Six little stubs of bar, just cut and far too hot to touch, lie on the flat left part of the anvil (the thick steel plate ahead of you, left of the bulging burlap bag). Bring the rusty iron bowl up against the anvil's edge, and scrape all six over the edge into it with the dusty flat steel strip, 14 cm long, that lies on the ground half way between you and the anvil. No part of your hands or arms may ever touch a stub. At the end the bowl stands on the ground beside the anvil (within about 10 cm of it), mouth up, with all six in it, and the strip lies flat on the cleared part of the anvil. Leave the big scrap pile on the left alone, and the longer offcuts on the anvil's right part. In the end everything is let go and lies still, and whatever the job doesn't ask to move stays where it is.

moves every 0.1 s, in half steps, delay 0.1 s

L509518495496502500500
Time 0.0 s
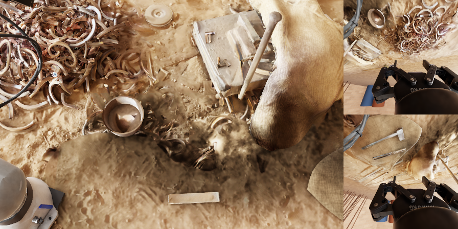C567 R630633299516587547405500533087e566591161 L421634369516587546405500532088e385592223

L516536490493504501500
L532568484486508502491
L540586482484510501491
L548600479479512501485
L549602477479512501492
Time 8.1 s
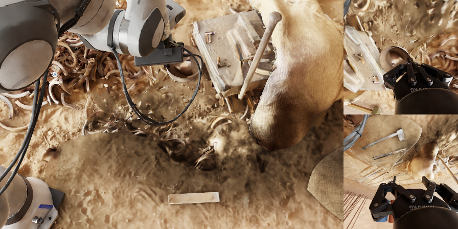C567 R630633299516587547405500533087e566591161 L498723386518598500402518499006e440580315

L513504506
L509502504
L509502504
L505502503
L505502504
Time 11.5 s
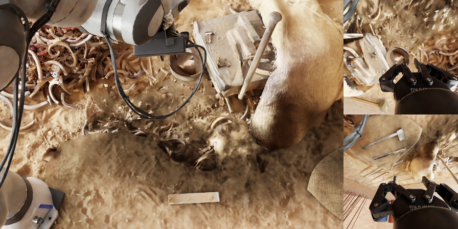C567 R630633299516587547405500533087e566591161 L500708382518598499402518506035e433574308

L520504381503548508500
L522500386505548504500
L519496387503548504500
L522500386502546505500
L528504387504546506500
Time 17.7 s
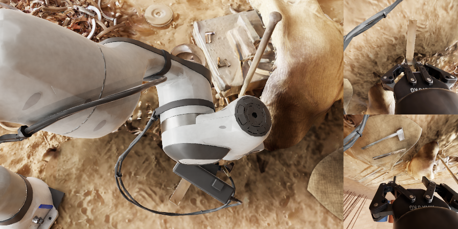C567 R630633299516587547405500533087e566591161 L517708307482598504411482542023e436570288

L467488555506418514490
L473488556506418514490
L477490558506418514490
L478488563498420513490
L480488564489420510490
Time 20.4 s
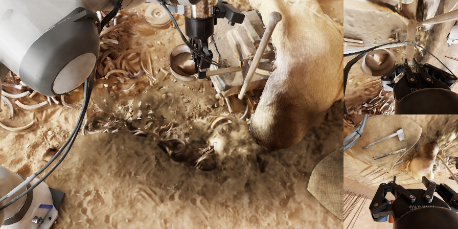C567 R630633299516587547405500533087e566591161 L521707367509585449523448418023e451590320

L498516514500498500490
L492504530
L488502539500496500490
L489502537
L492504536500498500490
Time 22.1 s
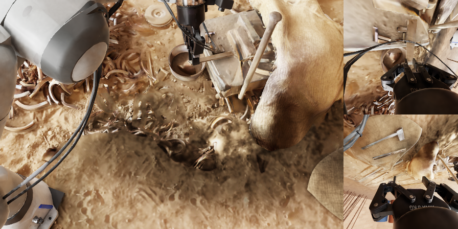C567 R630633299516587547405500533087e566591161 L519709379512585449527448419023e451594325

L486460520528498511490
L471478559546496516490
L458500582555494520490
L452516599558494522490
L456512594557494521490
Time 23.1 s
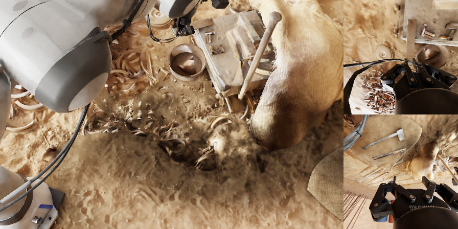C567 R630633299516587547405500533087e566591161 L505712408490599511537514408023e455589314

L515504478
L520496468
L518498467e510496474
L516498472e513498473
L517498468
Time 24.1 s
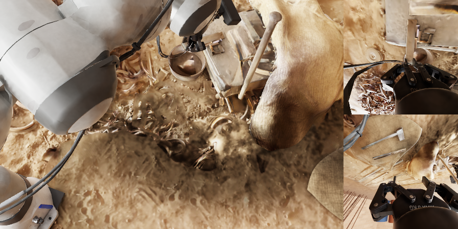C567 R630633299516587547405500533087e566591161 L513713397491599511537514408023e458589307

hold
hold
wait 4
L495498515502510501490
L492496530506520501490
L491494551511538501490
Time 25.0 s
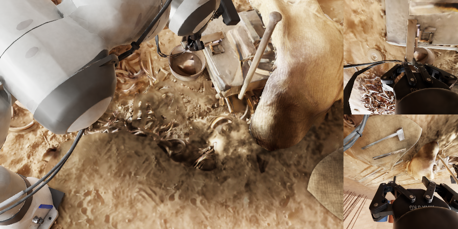C567 R630633299516587547405500533087e566591161 L512713399491599513532515406023e457588308

L492494563513554500490
L501496567518562495490
L507496563519566493490
L521498557520568492490
L528496558518568491490
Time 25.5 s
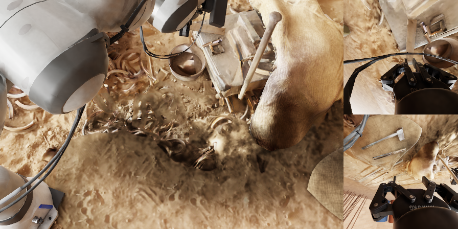C567 R630633299516587547405500533087e566591161 L513711415505595530479531407023e453589315

L540498550515568487490
L549500541513568486490
L572502508507568486490
L585502481501570489490
L585500468500562491490
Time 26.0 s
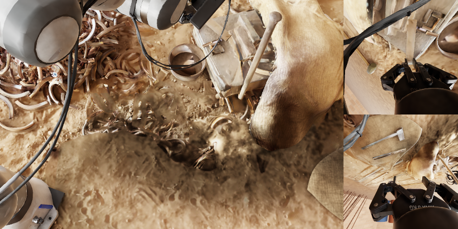C567 R630633299516587547405500533087e566591161 L526710423535589528432545442023e443592330

L572500470499550493490
L548510479500534496490
L530512488499520497490
L510520498499510497490
L504526500
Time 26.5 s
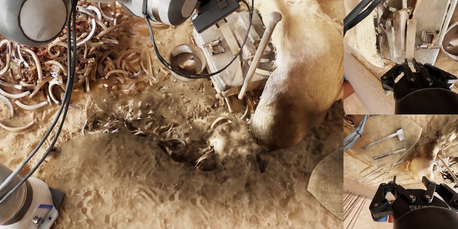C567 R630633299516587547405500533087e566591161 L540711416546588514418548469023e438598339

L501518503e507510503
L504506502e510502498
hold
hold
L495504502
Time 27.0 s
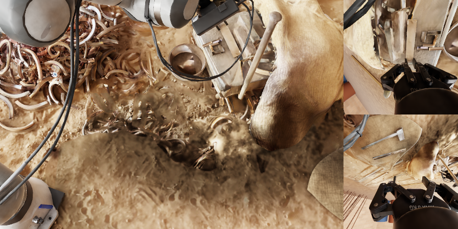C567 R630633299516587547405500533087e566591161 L541713416547587514418549470023e439599340

hold
hold
hold
L482502496
L468502489
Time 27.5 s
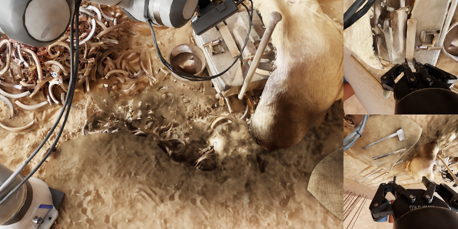C567 R630633299516587547405500533087e566591161 L540713416547587513418549470023e437598340

L437498478
L420498468
L410498465
L416496466
L445496476
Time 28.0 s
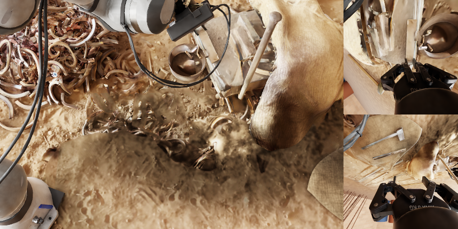C567 R630633299516587547405500533087e566591161 L522713411547587513418548470023e428591338

L468496484
L494496495
hold
hold
hold
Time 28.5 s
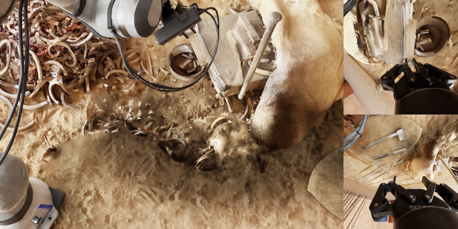C567 R630633299516587547405500533087e566591161 L516713408547587513418549470023e423588336

hold
L514488502498500504490
L528478507497500505490
L547484514488500530490
L551502518479502552490
L554508526481502557490
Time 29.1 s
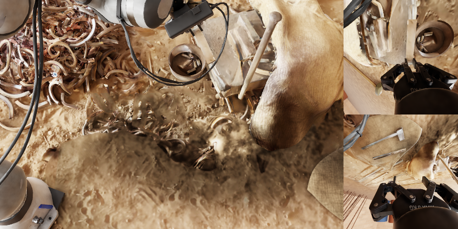C567 R630633299516587547405500533087e566591161 L522710408536593507413536468023e431589334

L550508529485500550490
L521518526488500534490
L515510519490500524490
L511506510496500513490
L510510507498500508490
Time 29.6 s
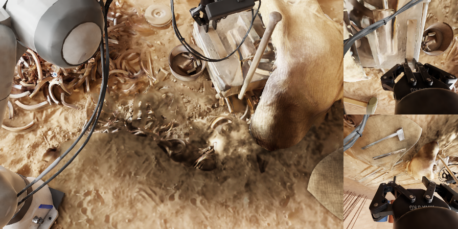C567 R630633299516587547405500533087e566591161 L531712412503600494406501467023e449604336

L504514506
L497512505
L498508504
L499508502
L499506502
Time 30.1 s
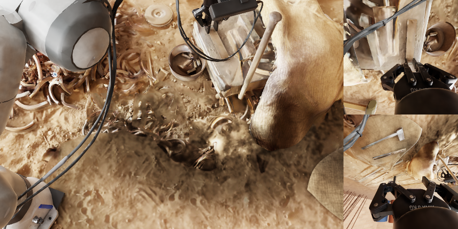C567 R630633299516587547405500533087e566591161 L532715413501600493406499467023e451607337

L498504504
hold
hold
L499502502501500503516
L499502502501500503516
L500500500500500500516
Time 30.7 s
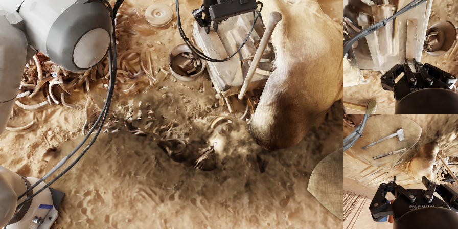C567 R630633299516587547405500533087e566591161 L532715413501600494406499467027e451608337

L500500500500500500509
hold
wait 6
L500482500
L499464502
L483440494500500500507
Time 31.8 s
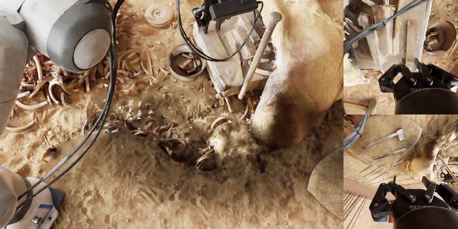C567 R630633299516587547405500533087e566591161 L532713413500600494406498467039e451606336

L468430484502500501507
L433448468504500500526
L412470457505500498520
L408490460505500498533
L422486464505500498523
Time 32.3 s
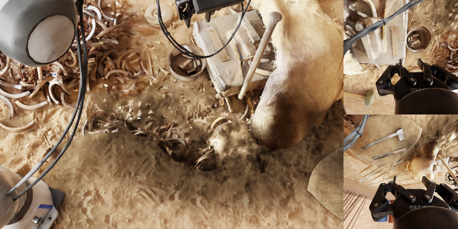C567 R630633299516587547405500533087e566591161 L517700407500600497406499467063e442590328

L452486475504500500520
L467492482503500499510
L485500495502500501505
L496502500
hold
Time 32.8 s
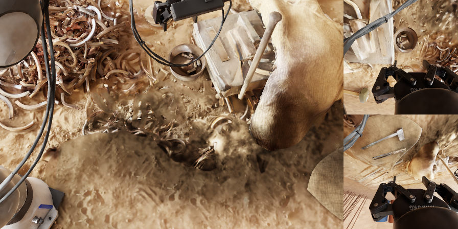C567 R630633299516587547405500533087e566591161 L506698402500600499406499467088e435581321

hold
hold
hold
hold
hold
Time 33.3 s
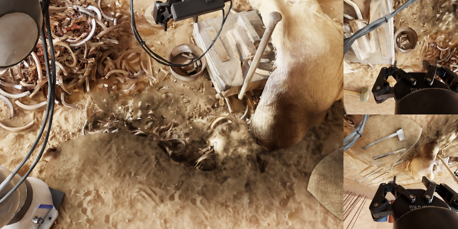C567 R630633299516587547405500533087e566591161 L507698402499600500406499467088e435581321

hold
hold
hold
hold
hold
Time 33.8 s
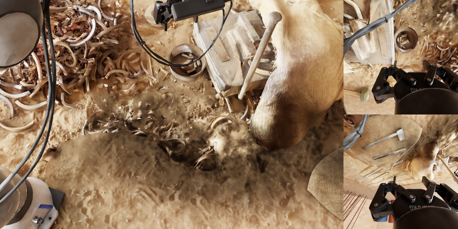C567 R630633299516587547405500533087e566591161 L507698402499600500406499467088e435581321

hold
hold
hold
hold
hold
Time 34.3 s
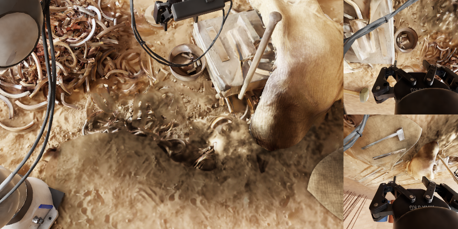C567 R630633299516587547405500533087e566591161 L507698402499600500406499467088e435581321

done
